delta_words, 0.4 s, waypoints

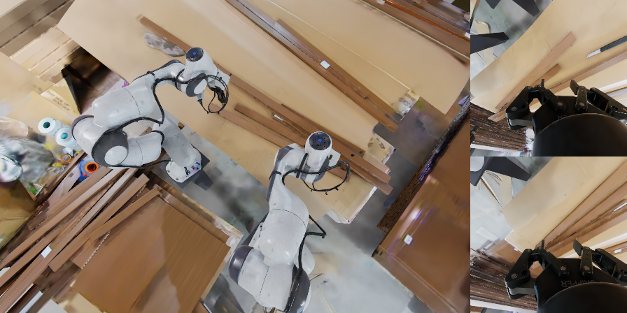R 382 997 239, 28 96 3, -19 2 98, 72. L -56 995 584, 27 96 6, -24 1 97, 68. Camera 1602, 0 97 25, 100 0 0

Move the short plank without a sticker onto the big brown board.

R left 78 down 103 away 126 tipaway 2 cw 27 tipleft 11 open 1 L right 27 down 102 near 2 tipaway 1 cw 28 tipleft 11 open 1
